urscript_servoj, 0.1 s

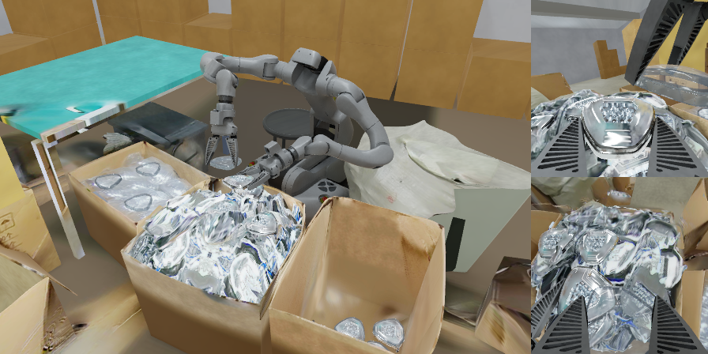R joints 51 -36 -85 -93 153 -50 -61, 600 29 689, 44 31 -85, 43 -90 -10, 110. L joints 55 52 23 -146 -44 32 42, 573 118 625, 97 -19 -16, -22 -96 -19, 114. Camera 1476 1079 1552, -61 -56 -56, -68 73 0
servoj([0.8912, -0.6246, -1.4787, -1.6229, 2.6689, -0.8804, -1.0580]) # right
rq_move(21) # right
servoj([0.9531, 0.9038, 0.3930, -2.5543, -0.7752, 0.5565, 0.7329]) # left
rq_move(12) # left

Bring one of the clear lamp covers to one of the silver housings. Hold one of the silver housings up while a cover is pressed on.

servoj([0.9539, -0.5368, -1.5493, -1.5487, 2.7295, -0.8337, -1.0598]) # right
rq_move(46) # right
servoj([0.9518, 0.9002, 0.3929, -2.5551, -0.7726, 0.5606, 0.7299]) # left
rq_move(98) # left
